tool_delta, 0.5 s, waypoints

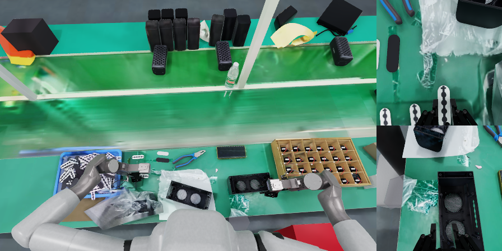R 362 1044 153, -58 81 -1, -7 -3 100, 25. L -245 1133 237, 43 90 -1, -3 1 -100, 20. Camera 1177, 0 90 43, 100 0 0

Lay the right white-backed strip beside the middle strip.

R500500500500500500501 L470504502497500506494
